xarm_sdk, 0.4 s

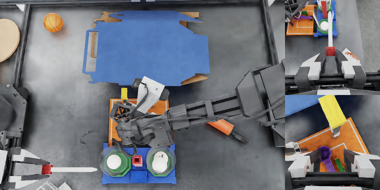R 3 4 33, 39 -16 -91, -42 -91 -2, 42. L -158 235 169, 0 -70 -71, -100 0 0, 20. Camera -173 -7 781, 30 2 -95, 0 -100 -2
right.set_servo_cartesian([2.8, 3.8, 33.1, -178.9, -25.0, -25.3])
right.set_gripper_position(444)
left.set_servo_cartesian([-158.2, 235.1, 168.9, 179.6, -44.4, -89.9])
left.set_gripper_position(212)

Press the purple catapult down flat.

right.set_servo_cartesian([5.5, 5.9, 21.6, -180.1, -25.3, -24.7])
right.set_gripper_position(294)
left.set_gripper_position(77)
